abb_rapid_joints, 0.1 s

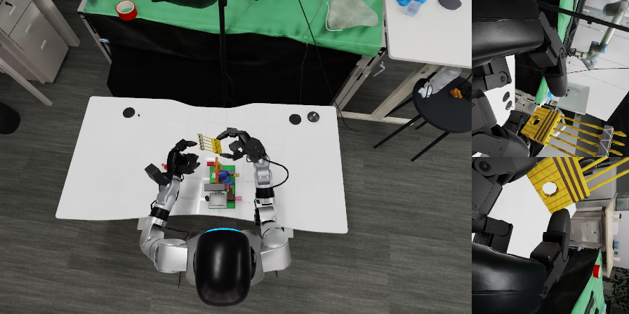R joints -35 -1 -5 9 -3 26 28, 358 16 251, -17 98 -5, 97 18 17, 48, tips 2 56 135, -1 114 130, -42 45 65. L joints -13 34 -19 3 -62 -8 -1, 327 103 265, 9 -91 40, -98 -16 -14, 59, tips 10 -49 129, 9 -119 134, -36 -43 61. Camera -3 -33 1091, 36 0 -93, -2 -100 0
T_ROB_R: MoveAbsJ [-34.6,-1.0,-4.6,8.8,-2.8,25.9,27.7], vmax, fine, tool0;
T_ROB_R: g_MoveTo 48.0;
T_ROB_R: Set_thumb [1.9,56.0,135.2];
T_ROB_R: Set_index [-0.6,114.2,130.2];
T_ROB_R: Set_middle [-42.4,45.3,64.6];
T_ROB_L: MoveAbsJ [-12.9,33.8,-19.1,2.7,-61.9,-8.1,-0.8], vmax, fine, tool0;
T_ROB_L: g_MoveTo 59.2;
T_ROB_L: Set_thumb [9.5,-49.3,128.7];
T_ROB_L: Set_index [8.9,-119.0,134.3];
T_ROB_L: Set_middle [-36.3,-42.7,60.6];

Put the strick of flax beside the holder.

T_ROB_R: MoveAbsJ [-34.8,-0.5,-5.3,9.0,-1.7,25.1,28.0], vmax, fine, tool0;
T_ROB_R: g_MoveTo 0.0;
T_ROB_R: Set_thumb [1.8,55.7,135.2];
T_ROB_R: Set_index [-0.7,114.6,130.3];
T_ROB_R: Set_middle [-42.4,45.3,64.5];
T_ROB_L: MoveAbsJ [-18.8,30.1,-22.6,2.7,-55.8,-6.5,9.1], vmax, fine, tool0;
T_ROB_L: g_MoveTo 65.5;
T_ROB_L: Set_thumb [9.6,-49.6,128.7];
T_ROB_L: Set_index [8.9,-118.7,134.3];
T_ROB_L: Set_middle [-36.3,-42.7,60.5];
